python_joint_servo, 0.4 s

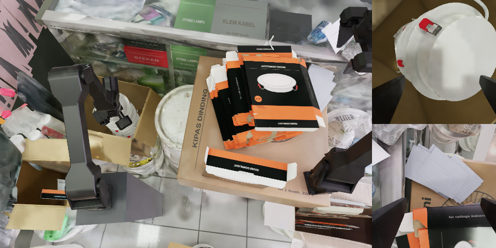R joints -15 103 95 -83 0 81, 315 -394 154, -2 0 -100, -99 11 2, 86. L joints 2 154 64 19 -13 -117, 392 361 -242, 31 23 -92, 79 48 38, 85. Camera -53 57 684, 36 -1 -93, -7 -100 -2
right.servo_j([-0.259, 1.803, 1.661, -1.452, 0.005, 1.420])
right.gripper.move(0.086)
left.servo_j([0.036, 2.687, 1.110, 0.334, -0.221, -2.048])
left.gripper.move(0.085)

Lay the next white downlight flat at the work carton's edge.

left.servo_j([0.039, 2.763, 1.149, 0.382, -0.227, -2.042])
left.gripper.move(0.086)
